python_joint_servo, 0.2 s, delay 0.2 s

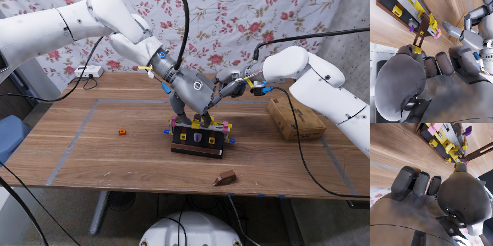R joints -31 -44 -29 -116 -15 -26 50, 543 -60 193, -21 49 -85, -97 -3 22, 52, tips -46 -130 238, -45 -194 239, -13 -138 139, 5 -143 129, 24 -149 124. L joints -23 42 80 -92 62 -68 14, 421 -4 210, 20 -7 -98, -15 -99 5, 21, tips -54 152 223, -54 183 224, -25 148 130, -6 153 123, 13 163 111. Camera 39 18 617, 69 2 -73, 1 -100 -1
right.servo_j([-0.533, -0.775, -0.500, -2.024, -0.254, -0.457, 0.873])
right.gripper.move(0.052)
right.move_thumb(-0.046, -0.130, 0.238)
right.move_index(-0.045, -0.194, 0.239)
right.move_middle(-0.013, -0.138, 0.139)
right.move_ring(0.005, -0.143, 0.129)
right.move_little(0.024, -0.149, 0.124)
left.servo_j([-0.393, 0.740, 1.388, -1.598, 1.086, -1.189, 0.251])
left.gripper.move(0.021)
left.move_thumb(-0.054, 0.152, 0.223)
left.move_index(-0.054, 0.183, 0.224)
left.move_middle(-0.025, 0.148, 0.130)
left.move_ring(-0.006, 0.153, 0.123)
left.move_little(0.013, 0.163, 0.111)

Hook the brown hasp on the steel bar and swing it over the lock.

right.gripper.move(0.054)
right.move_middle(-0.013, -0.139, 0.139)
right.move_ring(0.005, -0.144, 0.129)
left.servo_j([-0.424, 0.742, 1.447, -1.619, 1.108, -1.151, 0.289])
left.gripper.move(0.000)
